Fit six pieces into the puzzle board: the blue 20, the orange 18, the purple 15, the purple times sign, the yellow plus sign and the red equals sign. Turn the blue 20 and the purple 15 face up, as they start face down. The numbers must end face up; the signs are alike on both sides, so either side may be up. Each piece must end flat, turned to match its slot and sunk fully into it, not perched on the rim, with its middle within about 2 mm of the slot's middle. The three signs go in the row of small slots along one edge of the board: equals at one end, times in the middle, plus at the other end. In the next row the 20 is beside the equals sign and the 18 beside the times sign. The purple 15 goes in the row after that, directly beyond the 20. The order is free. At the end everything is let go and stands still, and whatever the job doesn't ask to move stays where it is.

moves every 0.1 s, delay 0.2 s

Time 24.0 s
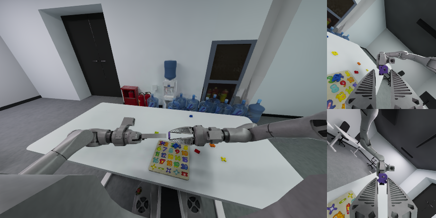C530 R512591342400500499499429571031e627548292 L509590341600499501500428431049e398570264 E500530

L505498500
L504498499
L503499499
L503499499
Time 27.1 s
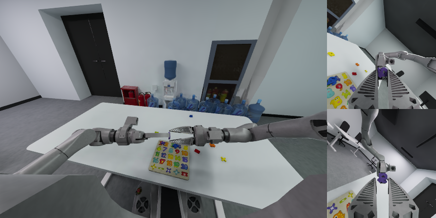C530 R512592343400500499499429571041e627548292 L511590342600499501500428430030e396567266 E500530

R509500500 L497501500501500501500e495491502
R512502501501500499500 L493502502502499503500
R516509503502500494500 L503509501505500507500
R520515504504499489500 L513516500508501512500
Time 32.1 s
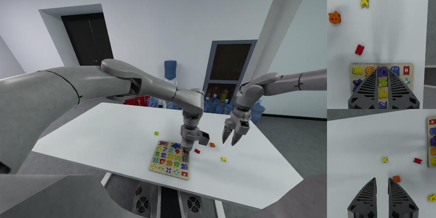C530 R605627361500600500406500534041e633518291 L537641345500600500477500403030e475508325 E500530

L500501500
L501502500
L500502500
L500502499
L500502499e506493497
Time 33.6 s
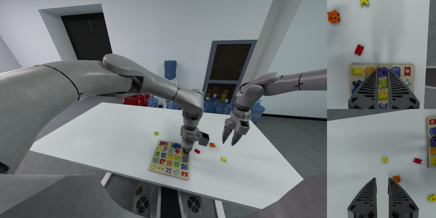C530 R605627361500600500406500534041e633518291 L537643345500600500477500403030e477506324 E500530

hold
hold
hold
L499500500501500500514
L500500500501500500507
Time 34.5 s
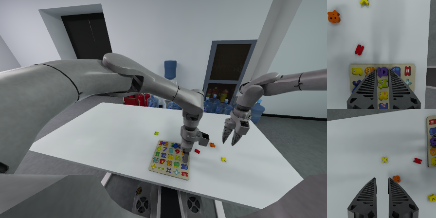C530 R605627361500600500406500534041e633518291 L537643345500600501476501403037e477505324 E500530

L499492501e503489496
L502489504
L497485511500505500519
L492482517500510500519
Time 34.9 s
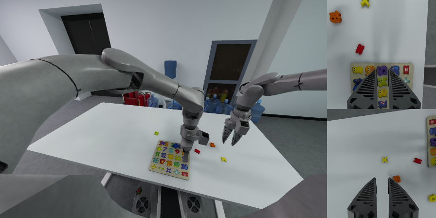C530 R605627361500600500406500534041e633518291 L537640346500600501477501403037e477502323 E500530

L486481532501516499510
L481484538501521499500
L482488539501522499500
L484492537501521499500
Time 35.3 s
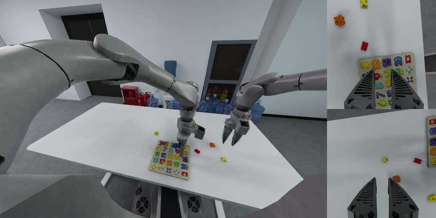C530 R605627361500600500406500534041e633518291 L530634356499600500457499410054e475496322 E500530

L486497532500517499500
L487499527500515499500
L490503520500511500500
L492506515500508500500e495513505
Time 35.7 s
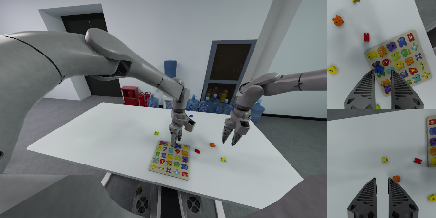C530 R605627361500600500406500534041e633518291 L524632369500600500435500424054e472496323 E500530

L496507509500505500500e496511504
L498508503
L500505501
L500502501
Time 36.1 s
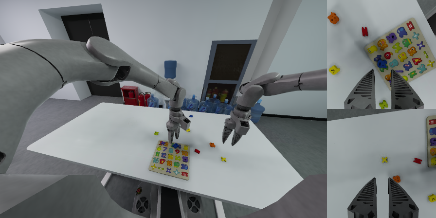C530 R605627361500600500406500534041e633518291 L521634373500600500430500428054e470499325 E500530

hold
hold
hold
hold
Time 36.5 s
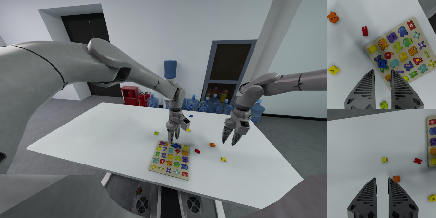C530 R605627361500600500406500534041e633518291 L521634374500600500430500428054e471500325 E500530

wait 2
L503504496
L507508493500501500500
L508512491
L508513492
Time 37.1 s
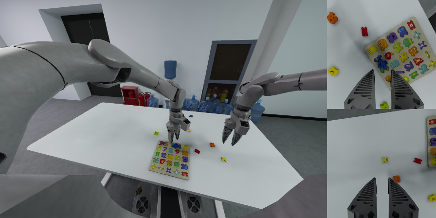C530 R605627361500600500406500534041e633518291 L523636372500600500429500429054e471501325 E500530

L506512494
L504511496
L501508499
L500505500
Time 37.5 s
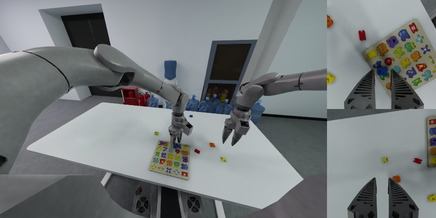C530 R605627361500600500406500534041e633518291 L525641369500600500429500430054e473503325 E500530

L500503501
L500501501
L499500502
L499500502
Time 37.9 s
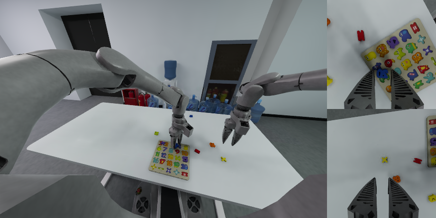C530 R605627361500600500406500534041e633518291 L526642369500600500429500430054e474504325 E500530

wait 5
L500500500500501500495
L500500500500501500495
L501500499500500500491
L500500499500500500491
L500500499500500500491
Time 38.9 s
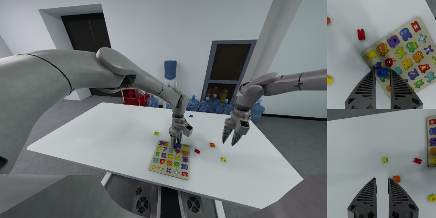C530 R605627361500600500406500534041e633518291 L525642370500600500429500430046e474504325 E500530

L501500498500500500491
L500500499500500500491
L500500499500500500493
L500500499500500500495
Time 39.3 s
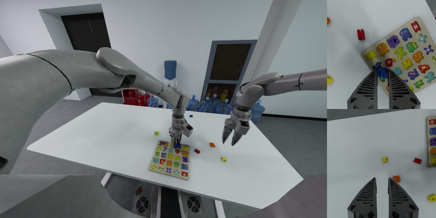C530 R605627361500600500406500534041e633518291 L525642370500600500429500430036e474504325 E500530

L500500500500500500495
R498496499500500501506 L499494500500500500506
R496491499500499502506 L499488500
R487490498500499506500 L498477498500498496500
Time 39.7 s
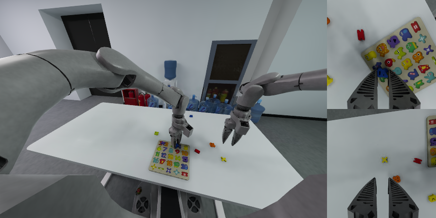C530 R604626361500600500406500534043e633518291 L525642370500600501429500430036e472503325 E500530

R478492498500499510500 L498470496500496493500
R466494497500499514500 L499470497499491487500
R459496495500499517500 L502472496499487482500
R454495494500499521500 L501476495497485479500
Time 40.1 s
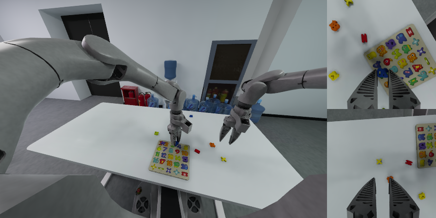C530 R595622361487599500406487532046e633519290 L526632368510600500433507426036e462497324 E500530

R451494493499499523500 L502478493496485478500
R451493492499499523500 L502479493495485477500
R451491491499499522500 L503478492493485477500e433518486
R455489491500498522500 L502477492492486477500e437524483
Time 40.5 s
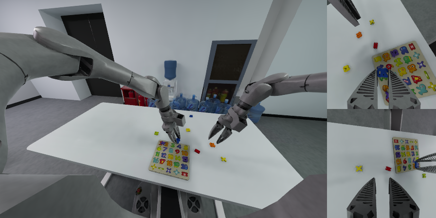C530 R574618360456590501415458531046e633522289 L527624365539592501454520413036e438495322 E500530

R457487492500498522500 L498480490491487477500
R459486490499499522500 L497476491490488476500
R460484490499499522500 L497473492489488476500
R462481489499498522500 L494471493488489477500
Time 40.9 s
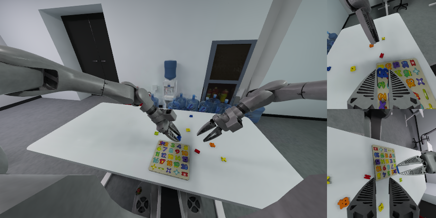C530 R555611359429571501432432529046e633528290 L527614361567575500478520405036e416503315 E500530

R463480489499498522500 L491470492488490477500
R466479489499498522500 L487469493487491477500
R469479489499499522500 L484469494486492477500
R473481489498499520500 L482471495487493478500e482526480
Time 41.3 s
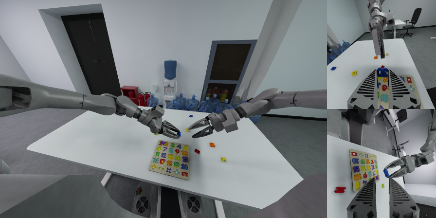C530 R539599358410544500458413526046e631535292 L525602358587549500496507400036e403513306 E500530

R476482490498499519500 L481473494488495480500e485524482
R478483492499499517500 L480478493488496482500
R481486491499499515500e494510505 L480480494489497484500
R482488494499499512500e495507505 L482482496491498487500
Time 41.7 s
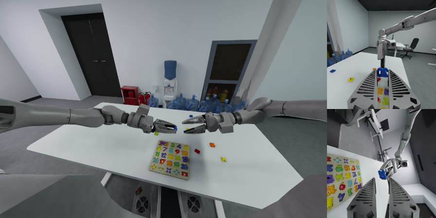C530 R529589356401517500483405526046e628542293 L518590355598522500503489401036e397521299 E500530

R482486497501499510500 L484484497493499488500
R483492497501499507500 L488487497495499490500
R483498495500499505500 L490491497496499493500
R486499497 L494494498497499496500
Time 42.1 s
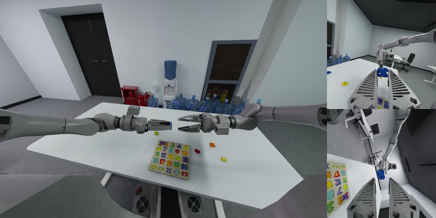C530 R522584355400502499498403526046e626546295 L512583353600505500501477403036e395525297 E500530

R490500498 L498497500498500497500
R495502498 L500498500
R498503498
R499503498 L500498501
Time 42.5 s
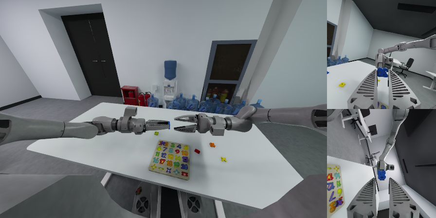C530 R518583355400499499500403525046e625547296 L511582352600500500500474404036e395527297 E500530

R499502498 L500498501
R500502498
R500503498
R500502499
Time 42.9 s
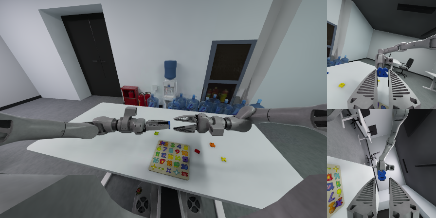C530 R518583355400499498500403525046e625547296 L511582353600500501500474403036e395527297 E500530

R501502499
hold
hold
R497499498
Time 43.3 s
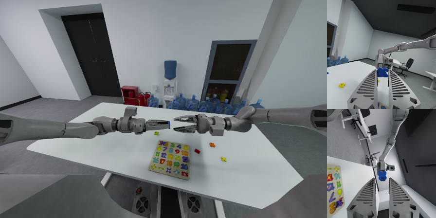C530 R518583354400499498500403526046e625547295 L511582353600500500500474403036e396527297 E500530

R494498496499501499500
R491496496
R490495497
R491495499
R492496499
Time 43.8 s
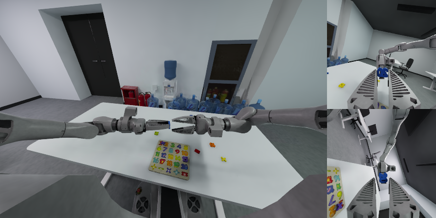C530 R515583352400500499499404527046e627546294 L511582353600500500500474403036e396527297 E500530

R494497500
R496498501
R498498501
R498498500
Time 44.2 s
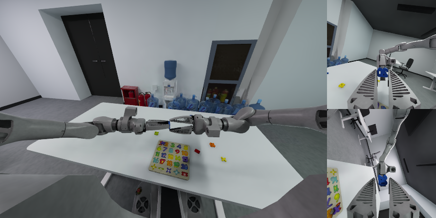C530 R512583352400501499499404527046e627546294 L511582353600500500500474403036e396527297 E500530

R498498500
R499498501
R499498501
R499498501
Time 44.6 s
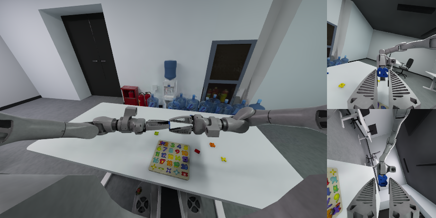C530 R512582352400500499499404527046e627546294 L511582353600500500500474403036e396527297 E500530

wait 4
R500500500500500500495
R500500500500500500495
R500500499500500500491
R500500499500500500491
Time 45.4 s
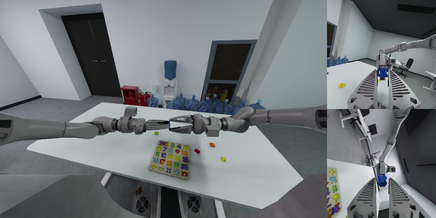C530 R512582352400500499499404527041e627546294 L511582353600500500500474403036e396527297 E500530

R500500500500500500491
R501500500500500500491
R501500500500500500492
R501500500500500500493
